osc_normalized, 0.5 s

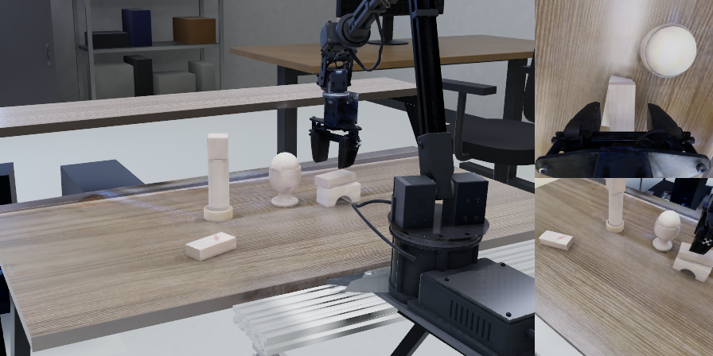R 346 -98 71, 0 1 -100, 98 21 1, 46. Camera -542 491 345, 85 -45 -28, -47 -88 0

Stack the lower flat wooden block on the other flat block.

[-0.005, 0.004, -0.009, 0.000, 0.000, 0.000, -0.76]
